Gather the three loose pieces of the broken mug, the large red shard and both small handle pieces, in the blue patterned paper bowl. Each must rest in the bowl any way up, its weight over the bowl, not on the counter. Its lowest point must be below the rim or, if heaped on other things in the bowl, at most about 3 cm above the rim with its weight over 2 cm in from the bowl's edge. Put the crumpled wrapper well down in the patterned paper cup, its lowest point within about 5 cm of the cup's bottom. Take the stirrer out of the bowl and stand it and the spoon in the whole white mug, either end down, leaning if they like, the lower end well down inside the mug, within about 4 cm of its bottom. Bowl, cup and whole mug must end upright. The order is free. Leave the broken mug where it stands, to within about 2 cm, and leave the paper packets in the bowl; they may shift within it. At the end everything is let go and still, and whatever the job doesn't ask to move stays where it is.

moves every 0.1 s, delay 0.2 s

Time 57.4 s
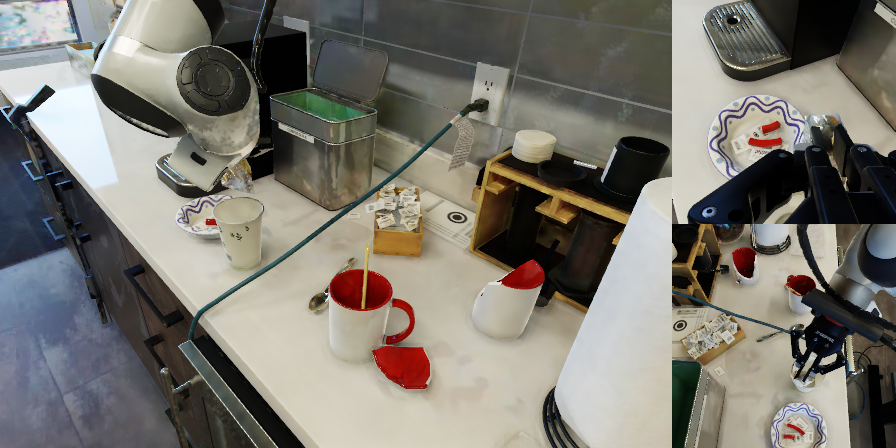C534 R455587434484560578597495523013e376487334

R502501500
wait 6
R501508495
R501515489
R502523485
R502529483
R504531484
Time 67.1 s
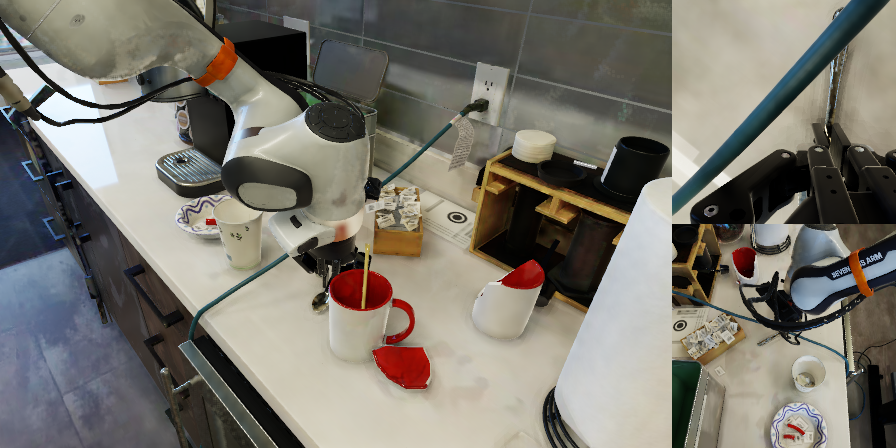C534 R498631402499595531598508480009e405504352

R500502498500500500492
R499502498500500500492
R499502498
R499502498
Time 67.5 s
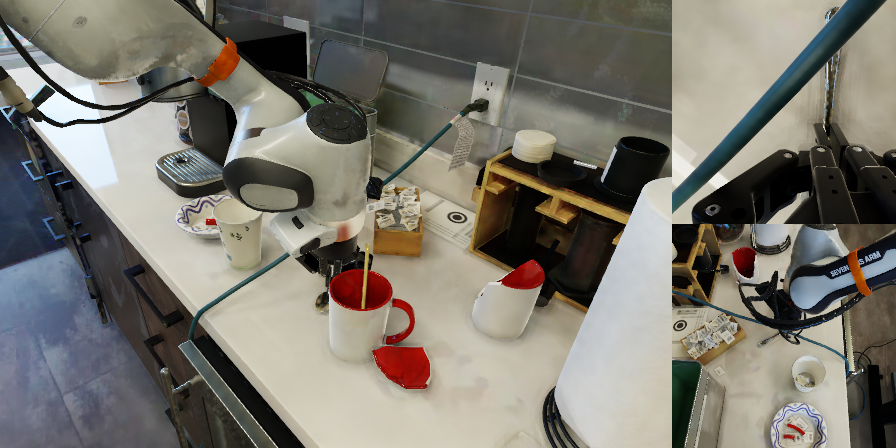C534 R499631402499595532598508480008e405504352

R499502499
R499502499
R499502499
R499502499
R499502499
R499502499
R499502499
R499502499
R499502499
R498502499
R498501499
R498501499
R499501499
R498501499
R498501499
R496491495
R494480491
R498466497501500501492
R502452503
R504442505495501499492
R504438505488502497492
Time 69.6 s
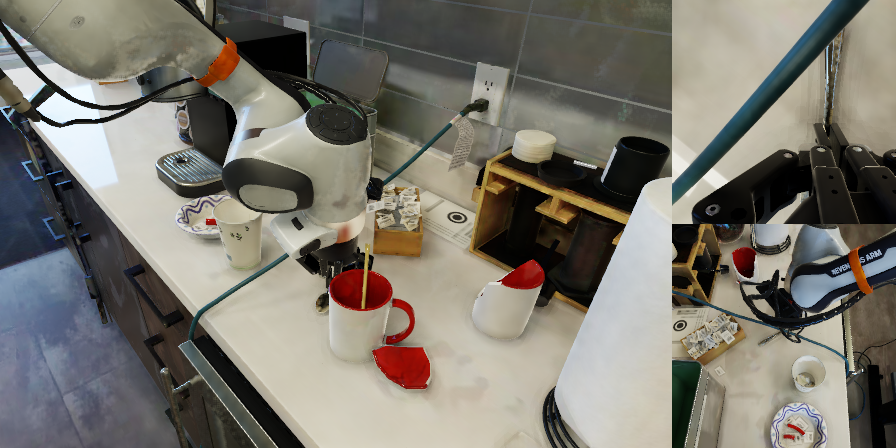C534 R499630402500595532598507480008e405504352

R500438497479503493492
R496441491472502489492
R494440480470498487492
R494439470470493485492
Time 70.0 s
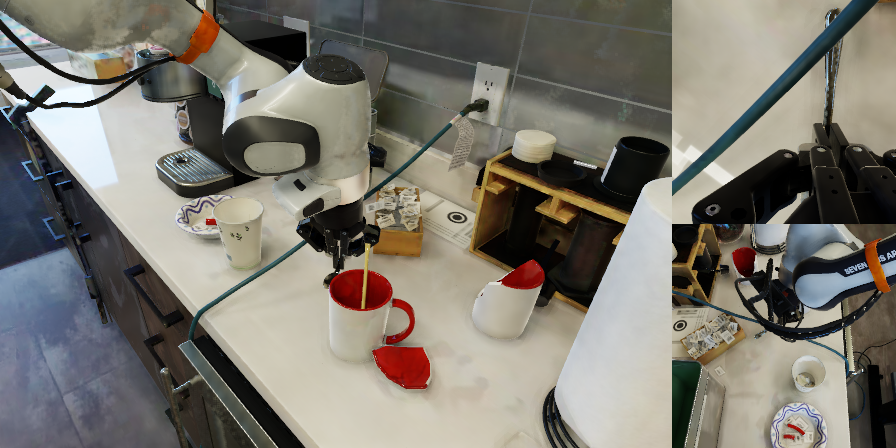C534 R502617401507598516598496481008e399500351

R495438460471489486492
R496438452471486487492
R496438448471483489492
R497438448470482490492
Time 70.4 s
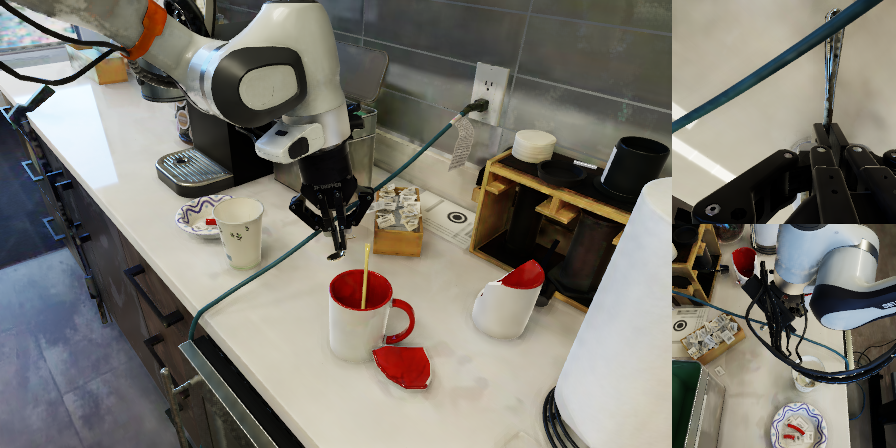C534 R503604394522597488598478500008e392495349

R498439448469480491492
R500441448469479493492
R504444447467478495492
R508447446466478496492
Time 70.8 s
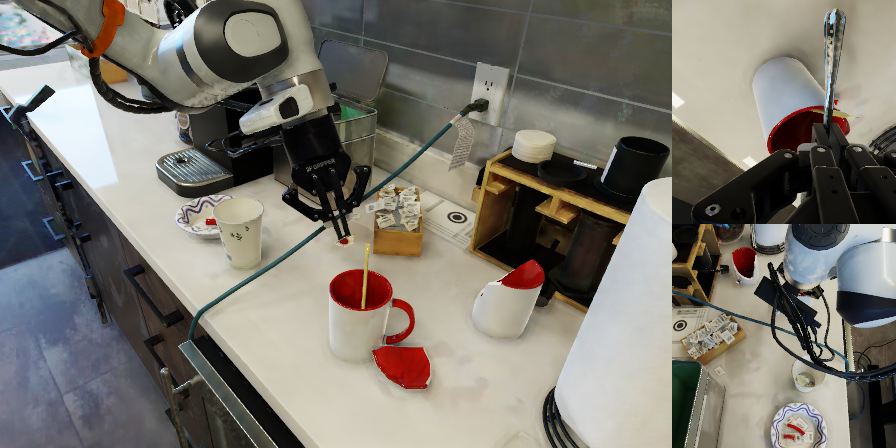C534 R504592381536587465592474530008e387492344

R514452447464480497492
R519456449464482497492
R518473459468486497492
R516488468473490497492
